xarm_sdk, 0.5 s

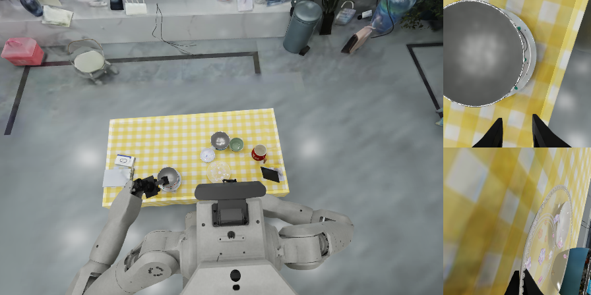R 338 -11 39, 62 56 -54, 48 28 83, 3. L 299 358 135, 16 -23 -96, -95 -28 -9, 24. Camera 55 29 1361, 35 -2 -94, -5 -100 1
right.set_servo_cartesian([337.8, -10.8, 39.5, 123.2, -5.4, 128.4])
right.set_gripper_position(26)
left.set_servo_cartesian([299.4, 357.8, 134.6, -174.8, -15.3, -74.8])
left.set_gripper_position(225)

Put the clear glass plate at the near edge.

right.set_servo_cartesian([309.7, 40.4, 21.6, 122.4, -6.0, 136.5])
right.set_gripper_position(0)
left.set_servo_cartesian([299.5, 357.8, 134.6, -174.8, -15.3, -74.8])
left.set_gripper_position(236)
